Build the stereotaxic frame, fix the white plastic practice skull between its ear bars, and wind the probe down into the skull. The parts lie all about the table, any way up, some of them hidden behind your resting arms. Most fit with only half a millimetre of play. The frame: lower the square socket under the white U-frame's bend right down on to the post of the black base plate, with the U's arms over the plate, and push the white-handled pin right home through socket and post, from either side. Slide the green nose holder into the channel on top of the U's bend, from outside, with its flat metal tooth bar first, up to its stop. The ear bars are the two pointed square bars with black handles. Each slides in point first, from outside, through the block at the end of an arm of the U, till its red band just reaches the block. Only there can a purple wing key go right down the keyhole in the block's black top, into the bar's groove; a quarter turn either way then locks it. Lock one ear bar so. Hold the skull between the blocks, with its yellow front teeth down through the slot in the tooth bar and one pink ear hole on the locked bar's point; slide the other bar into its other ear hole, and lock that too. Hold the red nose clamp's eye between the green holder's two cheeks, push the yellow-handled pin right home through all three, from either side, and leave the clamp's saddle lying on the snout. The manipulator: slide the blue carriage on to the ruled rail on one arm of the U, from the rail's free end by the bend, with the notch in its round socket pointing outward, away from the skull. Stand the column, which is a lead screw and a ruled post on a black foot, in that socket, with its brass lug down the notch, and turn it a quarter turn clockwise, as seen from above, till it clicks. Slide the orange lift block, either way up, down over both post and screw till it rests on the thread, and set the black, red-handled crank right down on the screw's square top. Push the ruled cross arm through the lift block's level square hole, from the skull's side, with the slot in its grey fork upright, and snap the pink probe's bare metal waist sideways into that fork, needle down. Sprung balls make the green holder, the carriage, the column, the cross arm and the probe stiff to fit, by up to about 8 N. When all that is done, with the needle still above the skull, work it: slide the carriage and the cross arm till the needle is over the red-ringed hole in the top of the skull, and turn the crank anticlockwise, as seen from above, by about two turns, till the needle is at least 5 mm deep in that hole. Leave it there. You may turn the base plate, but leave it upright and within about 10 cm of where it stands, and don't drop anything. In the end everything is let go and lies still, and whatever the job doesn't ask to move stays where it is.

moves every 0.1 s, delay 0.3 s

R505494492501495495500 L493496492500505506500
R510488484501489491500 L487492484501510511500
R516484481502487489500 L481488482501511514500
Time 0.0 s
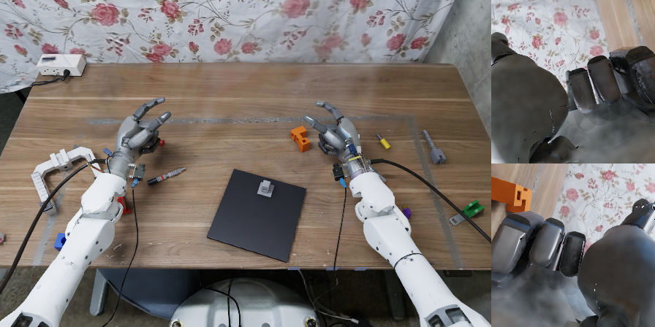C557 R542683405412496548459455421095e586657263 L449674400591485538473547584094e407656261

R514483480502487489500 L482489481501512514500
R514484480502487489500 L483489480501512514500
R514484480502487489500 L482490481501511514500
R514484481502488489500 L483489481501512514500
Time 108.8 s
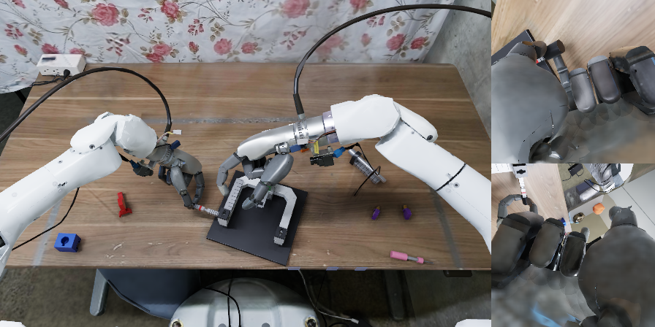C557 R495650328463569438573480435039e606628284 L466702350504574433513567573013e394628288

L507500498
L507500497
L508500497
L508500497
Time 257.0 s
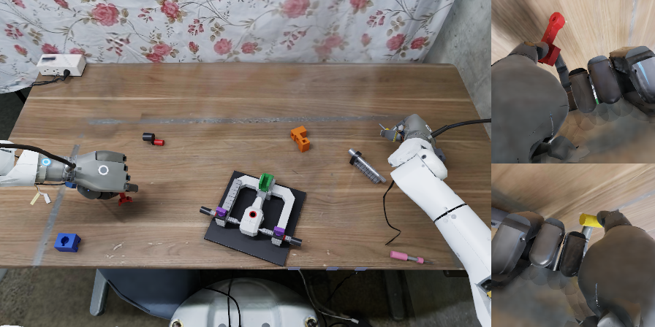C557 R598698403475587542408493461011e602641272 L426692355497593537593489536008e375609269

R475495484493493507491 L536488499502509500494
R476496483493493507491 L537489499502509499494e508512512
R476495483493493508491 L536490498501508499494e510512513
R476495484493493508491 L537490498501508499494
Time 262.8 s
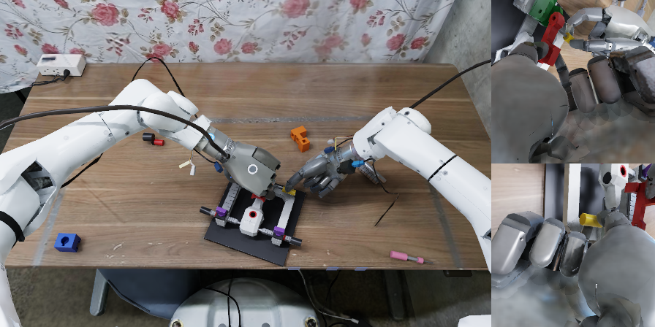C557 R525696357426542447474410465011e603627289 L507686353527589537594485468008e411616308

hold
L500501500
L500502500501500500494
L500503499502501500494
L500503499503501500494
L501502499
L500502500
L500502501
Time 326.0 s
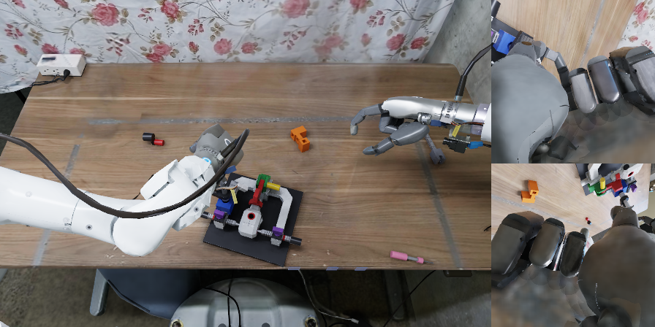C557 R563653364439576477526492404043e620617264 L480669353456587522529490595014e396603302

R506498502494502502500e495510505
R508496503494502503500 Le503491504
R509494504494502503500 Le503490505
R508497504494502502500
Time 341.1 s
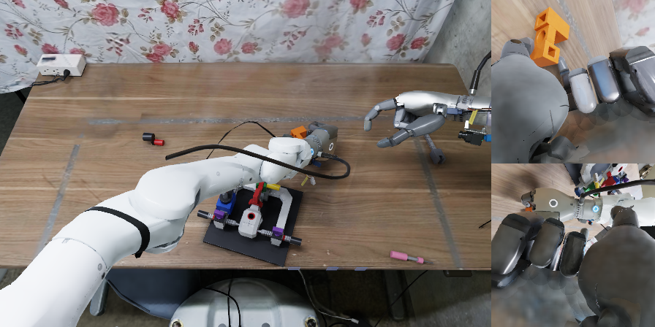C557 R568652365434568468522477405043e618619267 L542710404468556576591495542022e467623307

L500500500500501500480
hold
hold
hold
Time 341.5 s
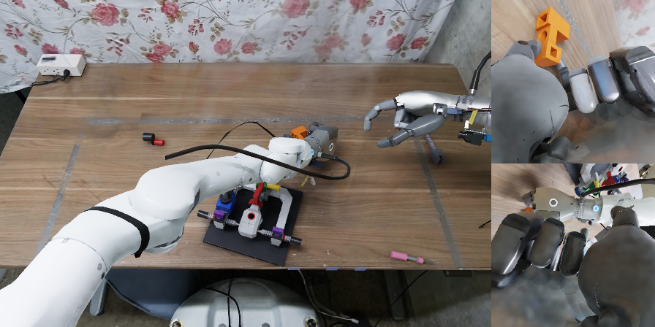C557 R568652365434568468522477405043e618619267 L542710404469556576591495541022e466623307

hold
L500497500
L500494500
L500484501
L500476501
L502465501
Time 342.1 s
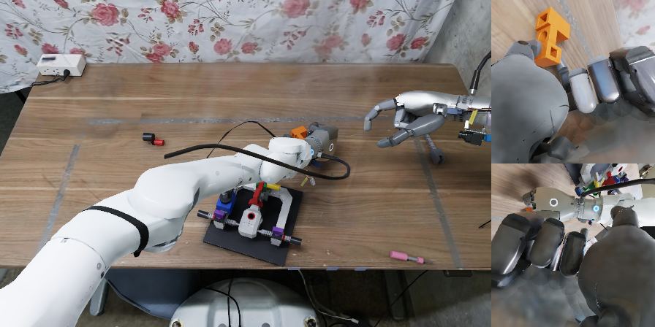C557 R568652365434568468522477405043e618619267 L542710404469556576591495541022e464622308

L503459500
L504472500
L504488500
hold
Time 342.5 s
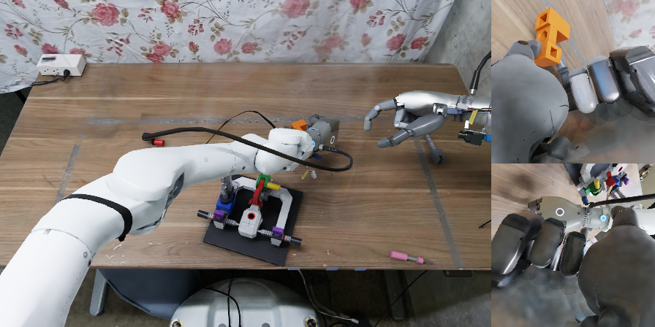C557 R568652365434568468522477405043e618619267 L541699404468556576591496542022e459617313

hold
hold
hold
hold
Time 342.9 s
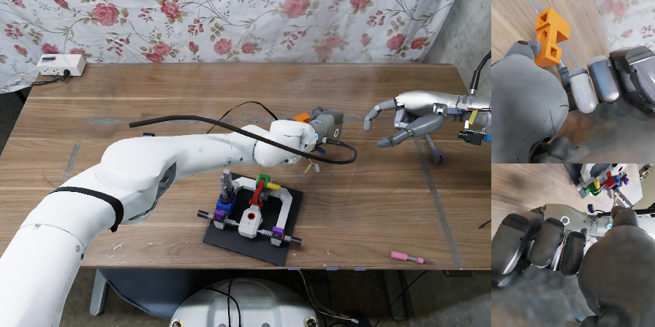C557 R568652365434568468522477405043e618619267 L542696404469556576591495541022e455611315

L491483491500503507490
L482467481500506515490
L481459478501508517490
L483464476500509517490
L481471475500509518490
L480471477501509517490
L479473477500509517490
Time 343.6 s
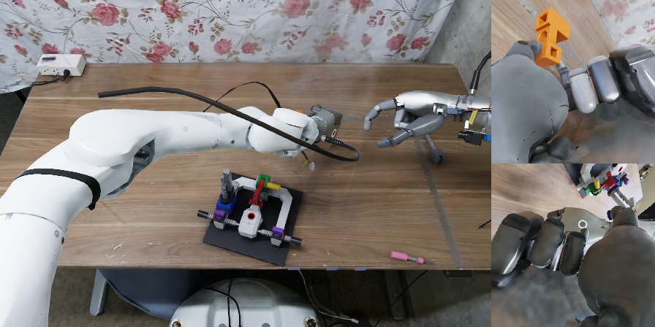C557 R568652365434568468522477405043e618619267 L533684395463550578593516533022e448600319

L478475478500509518490
L479476478501508518490
L479478478501508518490
L480481477501509518490
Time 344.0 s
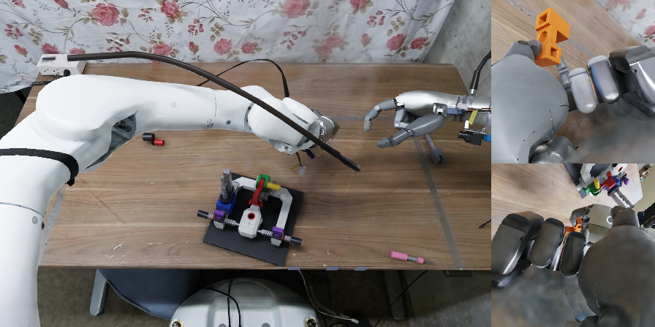C557 R568652365434568468522477405043e618619267 L525673386461541583589540522022e446586320

L479481478501509518490
L478484477501508518490
L479485478501508518490
L479487478500509518490
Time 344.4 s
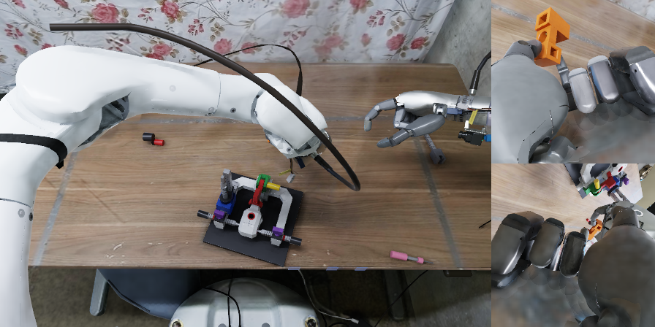C557 R568652365434568468522477405043e618619267 L515666376461531587578561513022e447576319

L479487478500509518490
L478489478501508518490
L478492478501508518490e511490495
L477494478501508518490e511492495
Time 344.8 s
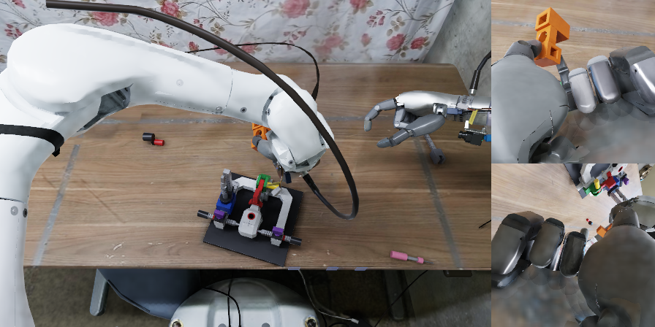C557 R568652365434568468522477405043e618619267 L506660366465522591561579504022e451568317

L478495478500509518490
L478497478500509518490
L478498478501508518490
L479501480501508517490
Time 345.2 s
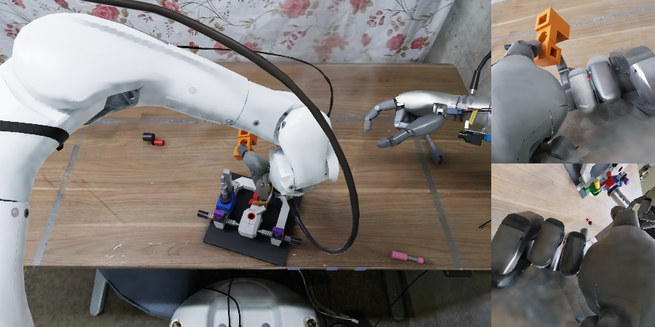C557 R568652365434568468522477405043e618619267 L497658357471514595540592498022e456563315

L482503484500507515490
L484503487500505512490
L491501494501503507490
L495505497501502504490
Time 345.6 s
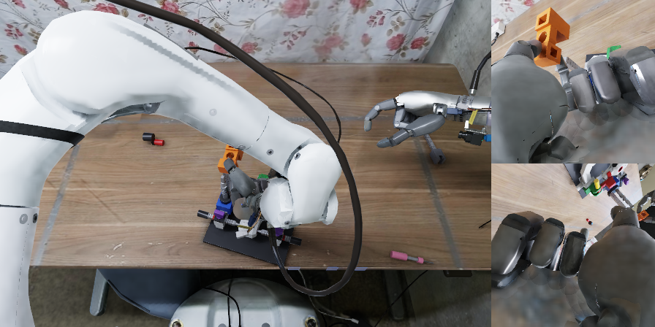C557 R568652365434568468522477405043e618619267 L489658348478509597517598495022e462561312

L496508497500501504490
L495509495500501504490
L497505498
L498506500
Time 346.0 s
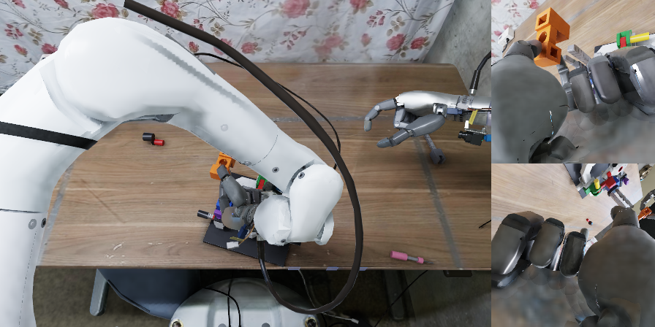C557 R568652365434568468522477405043e618619267 L487660345480507598509599495022e465561311

L499507500
L500508500
L501508501
L500506501
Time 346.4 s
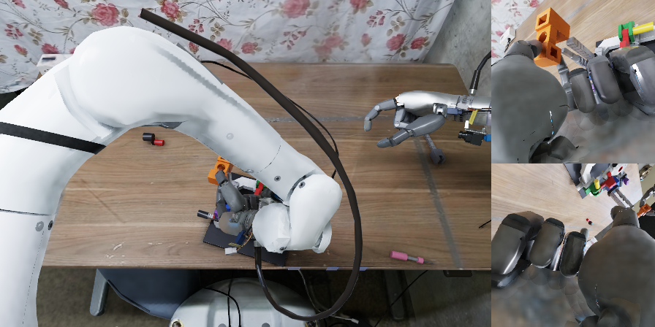C557 R568652365434568468522477405043e618619267 L486662345481506598507600495022e467563311

L500503501
hold
hold
hold
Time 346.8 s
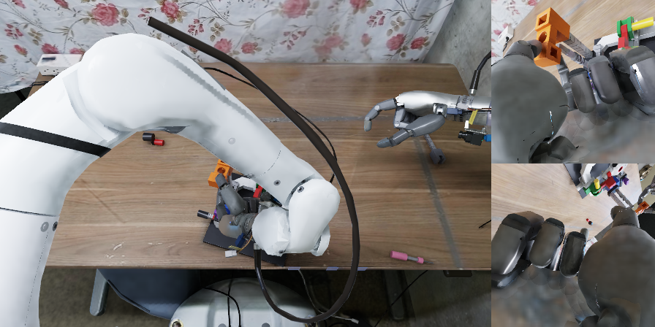C557 R568652365434568468522477405043e618619267 L486665345481506598507600495022e468565312

L500501501
L500503501500501500490
L500503500
L500503499
L499503499
L499503500
L500503500
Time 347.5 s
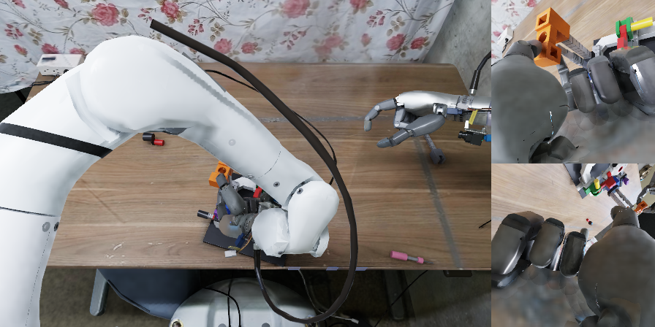C557 R568652365434568468522477405043e618619267 L486665345482506598507600495022e468565312

L500503500
L500502500
L500502500
hold
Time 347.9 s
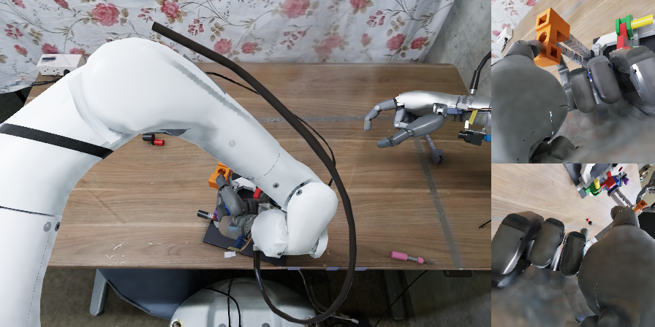C557 R568652365434568468522477405043e618619267 L486667345482506598507600495022e468566312

Le498504502
Le497504502
hold
hold
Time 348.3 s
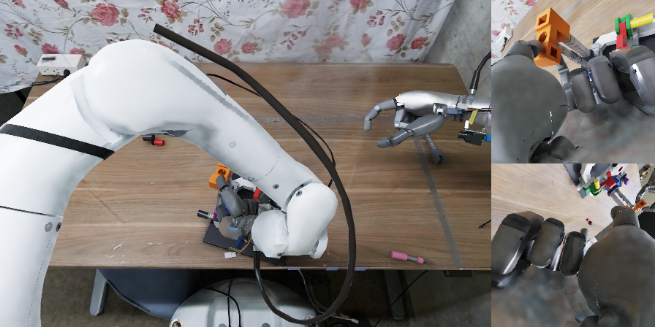C557 R568652365434568468522477405043e618619267 L486667345482506598507600495022e468567312

hold
L500503500
L500506500
L500507500
L500507500
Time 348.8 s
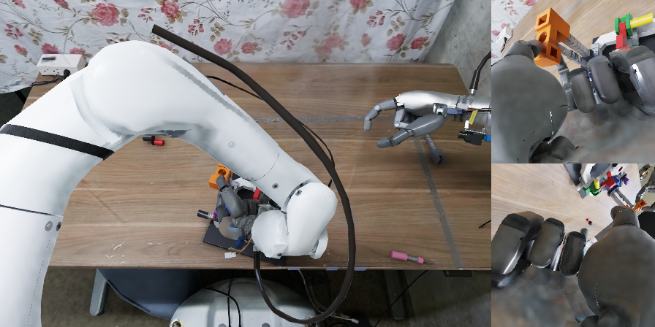C557 R568652365434568468522477405043e618619267 L486667345482506598507600495022e467568313

L500507500
L500508500
L500508500
L500508500
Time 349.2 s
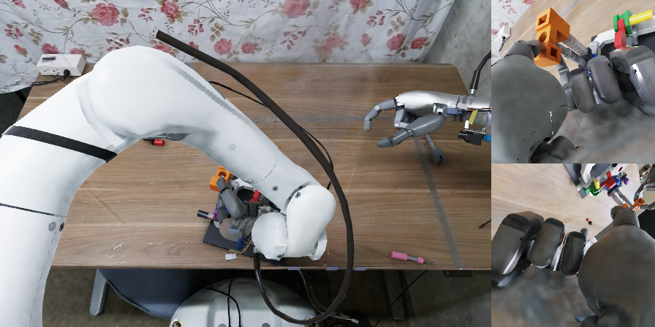C557 R568652365434568468522477405043e618619267 L486670345482507598508600495022e468570313

L500507500
L500507500
L500508500
L500508500
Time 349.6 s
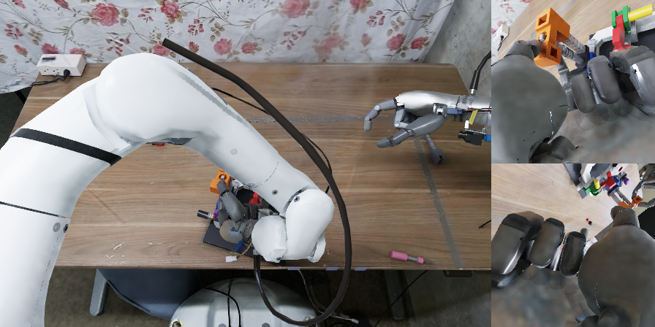C557 R568652365434568468522477405044e618619267 L486673345482506598508600495022e468572313

L500508500
L500508500
L500508500
L500507500e498511502
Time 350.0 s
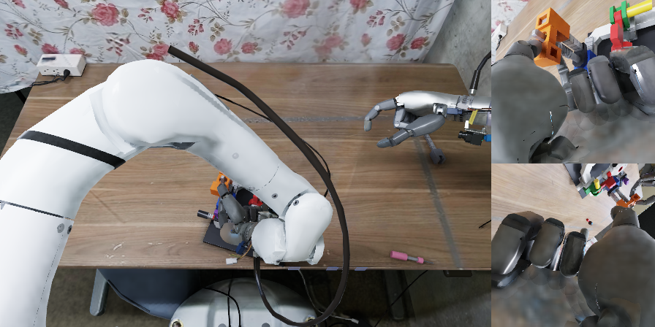C557 R568652365434568468522477405044e618619267 L486675345482506598508600495022e469575314

L500505500e498510502
L500504500
L501503500
L500503500
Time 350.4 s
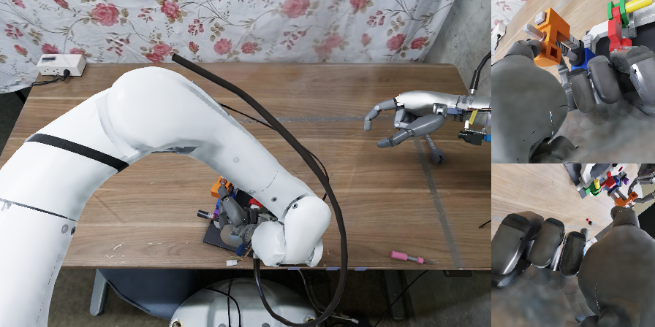C557 R568652365434568468522477405044e618619267 L486678345482506598507600495022e469577314

L500502500
hold
hold
hold
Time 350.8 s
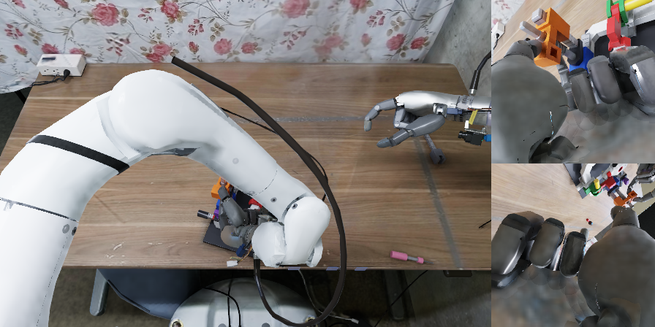C557 R568652365434568468522477405044e618619267 L486679345481506598507600495022e468578314

L500501500501500500520
L500501500501500500520
L500500500500500500516
hold
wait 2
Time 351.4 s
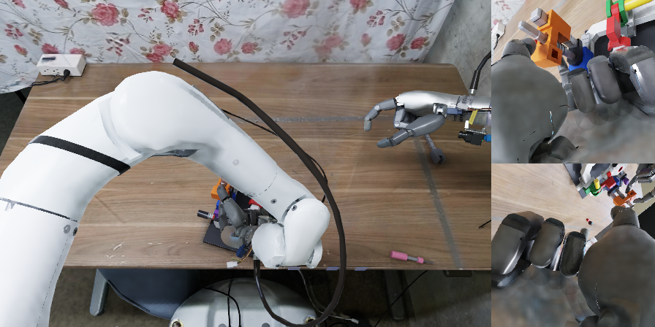C557 R568652365434568468522477405044e618619267 L486679345482506598507600495037e469579314

hold
L501499493
L502499486
L504499481
L504498482
L504498485
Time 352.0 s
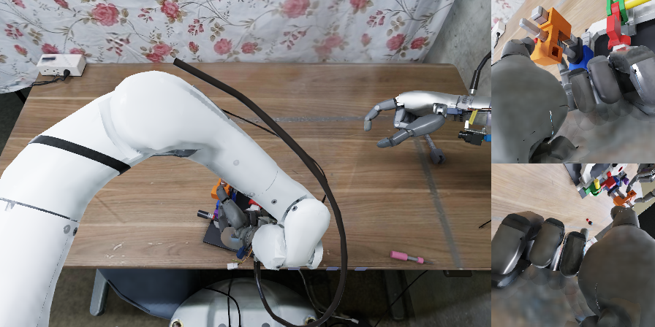C557 R568652365434568468522477405044e618619267 L486679343481506598508600495037e469578314

L503499488
L503499490
L502499491
L502499492
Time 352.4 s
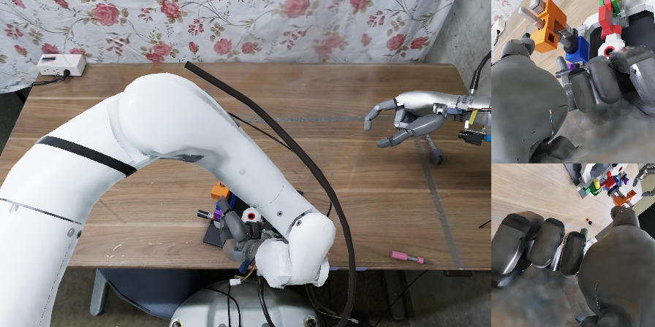C557 R568652365434568468522477405044e618619267 L488679336481506598508600495037e472577313

L502499492
L502499492
L502500494
L501500497
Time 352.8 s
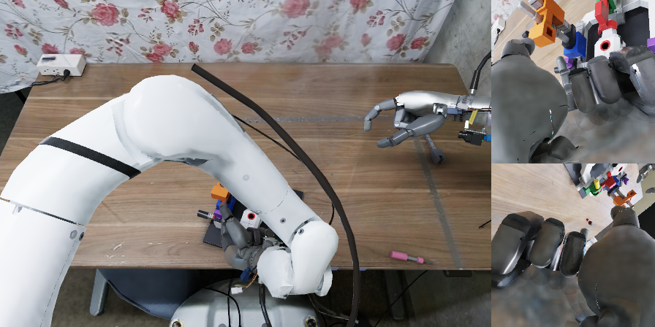C557 R568652365434568468522477405044e618619267 L488678333481506598508600495037e473577312

hold
hold
hold
L487494498500496495500
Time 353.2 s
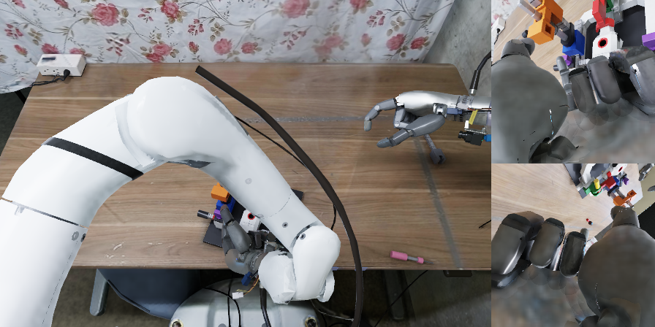C557 R568652365434568468522477405044e618619267 L489678332481506598508600495037e472576312

L473488496500491491500
L475488497500492492500
L477491499500492491500e475474503
L474491502501490488500e470470501
L470490507502488487500
L470493506501487487500
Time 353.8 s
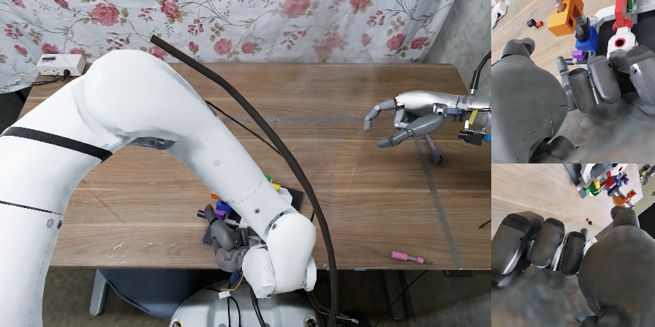C557 R568652365434568468522477405044e618619267 L480675330471509595521598497037e461569315

L472495506500487487500e458480499
L473495506500487487500e459481495
L473495509501487488500
L474497509501487488500
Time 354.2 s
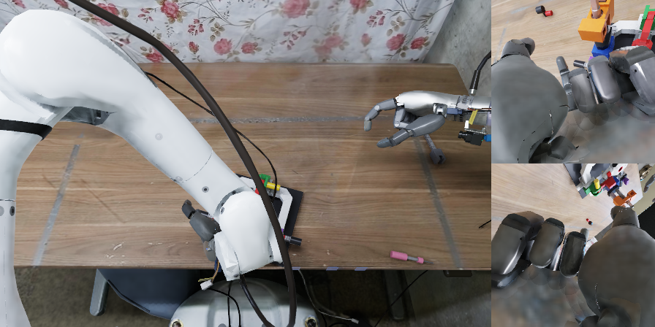C557 R568652365434568468522477405044e618619267 L469672333456515589540592504037e445561315

L476499509501487487500
L477499510501487487500
L477500510500487487500
L478501512501487487500
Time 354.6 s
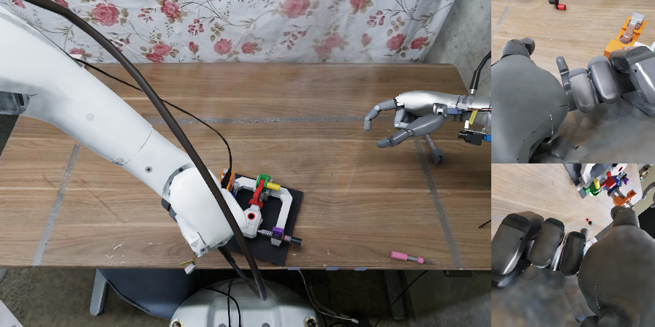C557 R568652365434568468522477405044e618619267 L460670337444522580555582515037e427556312

L479502513501486487500
L480503512500486486500
L481503515501487486500
L481503517501487487500
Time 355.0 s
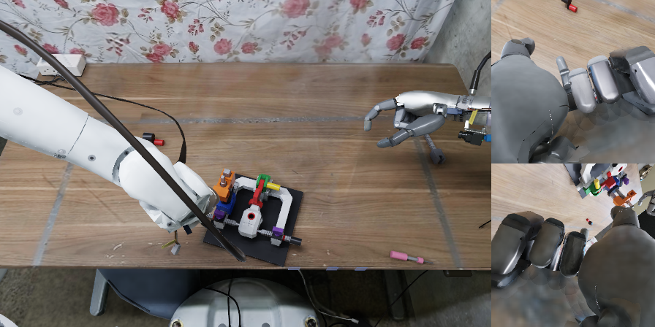C557 R568652365434568468522477405044e618619267 L452670342436533570566570527037e409556305

L482504517501486487500
L483505518501486487500
L485506519501486487500
L485506520501487487500e477520482
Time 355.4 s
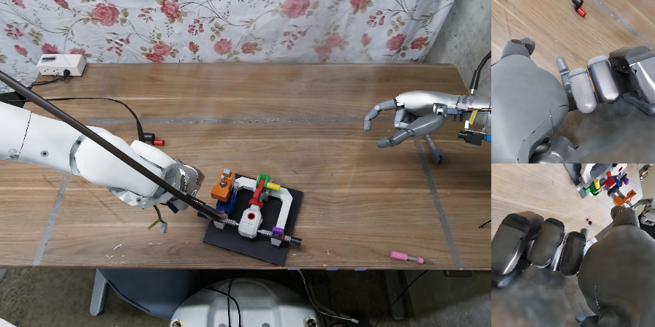C557 R568652365434568468522477405044e618619267 L446671349432545558572556541037e396560297

L486507521501487486500e479521484
L487509520501486486500
L488509522501486487500
L489511522500487487500
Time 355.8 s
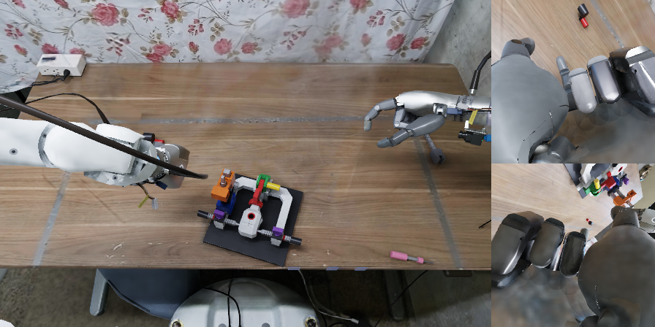C557 R568652365434568468522477405044e618619267 L440674356433558546573541555037e387566290

L490511524501487487500
L490511525501486487500
L491512525501487486500
L491512527502487487500
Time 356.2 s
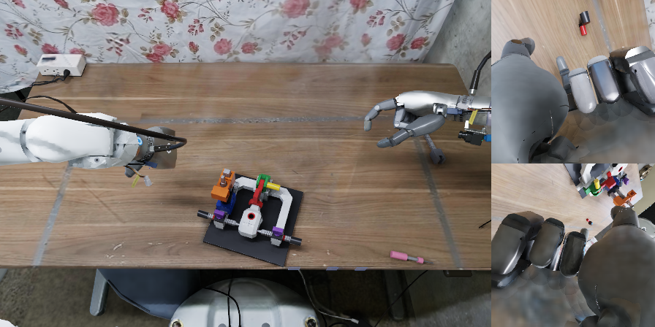C557 R568652365434568468522477405044e618619267 L437677365437570535568526569037e383572287

L491514527501486487500
L493515527501487487500
L494515529501487487500
L496516530501487487500
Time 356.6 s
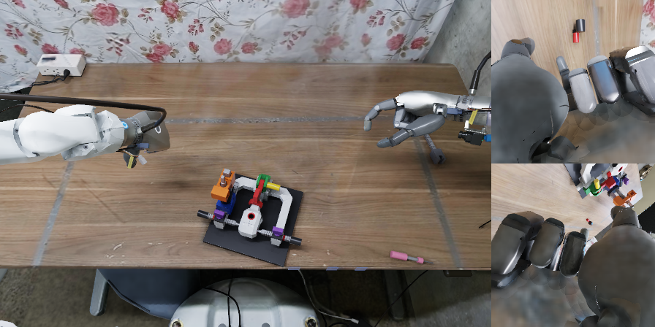C557 R568652365434568468522477405044e618619267 L434682376447581525557512581037e382578288

L496516532502487488500
L497517532502487488500e508523512
L499519532501488487500e510525513
L500518530501489488500
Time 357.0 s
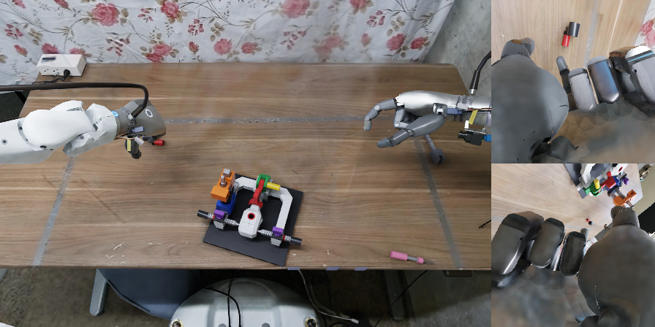C557 R568652365434568468522477405044e618619267 L433688387460590518542501591037e385584292

L499512522501492493500
L501510517501494495500
L503510516501496495500
L503510514500496496500
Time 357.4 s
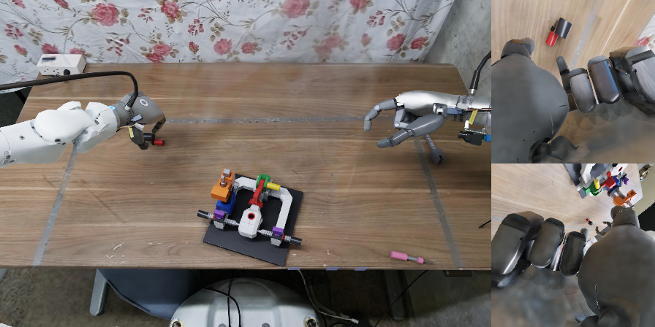C557 R568652365434568468522477405044e618619267 L433694398472595514528494596037e388592297

L501509511500497497500
L502506509500498498500
L501506506500498498500
L502505506500498498500
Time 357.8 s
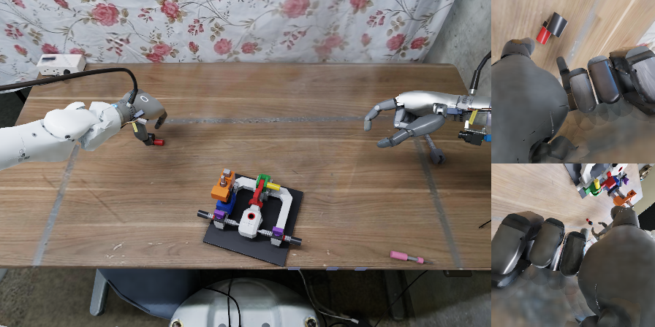C557 R568652365434568468522477405044e618619267 L434697404477596513522492597037e392596300

L502505505500498498500
L502505506
L501505505500499499500
L501503503
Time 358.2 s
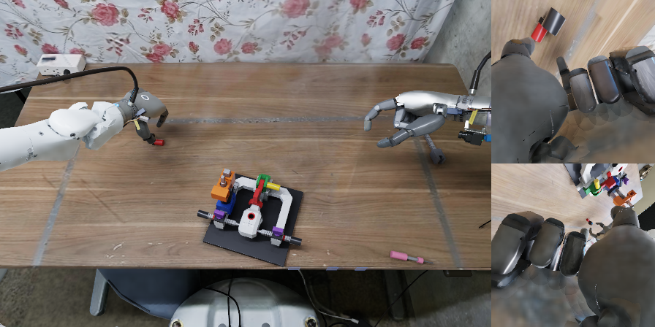C557 R568652365434568468522477405044e618619267 L435699407479597513519491598037e394598302

hold
hold
hold
hold
